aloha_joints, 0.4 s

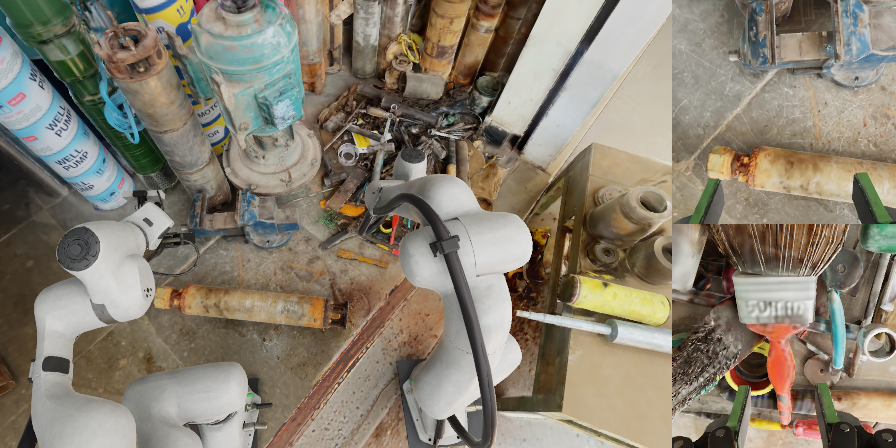R joints 26 18 -22 -129 12 145 17, 540 -270 87, 0 0 -100, -33 -95 0, 44. L joints 5 -63 7 -160 2 127 11, 351 365 403, 48 0 -87, 0 -100 -1, 86. Camera -85 -25 1213, 48 -2 -88, -8 -100 -2
[0.089, -1.091, 0.117, -2.798, 0.037, 2.212, 0.188, 1.00, 0.461, 0.315, -0.381, -2.249, 0.207, 2.537, 0.288, 0.52]

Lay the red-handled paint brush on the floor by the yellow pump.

[0.089, -1.091, 0.117, -2.798, 0.037, 2.212, 0.188, 1.00, 0.447, 0.375, -0.356, -2.250, 0.250, 2.593, 0.245, 0.40]
